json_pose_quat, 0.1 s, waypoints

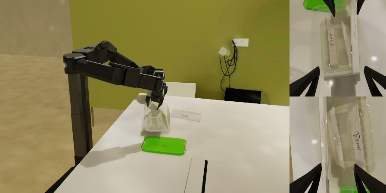R 470 -95 138, -24 20 -95, 96 17 -21, 57. L 447 56 146, 14 -68 -72, -97 -24 5, 81. Camera 992 -1666 807, -32 88 -34, 94 34 0
{"right": {"position": [0.470, -0.095, 0.138], "rotation": [0.157, -0.646, -0.747, 0.004], "gripper": 0.057}, "left": {"position": [0.447, 0.056, 0.146], "rotation": [0.245, 0.738, -0.564, 0.279], "gripper": 0.081}}

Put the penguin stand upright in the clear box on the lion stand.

{"right": {"position": [0.474, -0.096, 0.137], "rotation": [0.152, -0.623, -0.767, 0.000], "gripper": 0.044}, "left": {"position": [0.485, 0.079, 0.145], "rotation": [0.214, 0.825, -0.455, 0.257]}}
